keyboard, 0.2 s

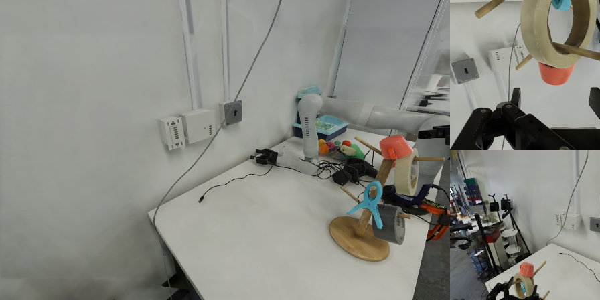R 495 196 409, -97 17 20, -24 -24 -94, 76. Camera 560, -2 45 89, 100 5 0

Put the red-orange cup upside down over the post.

> d2 r1 s1
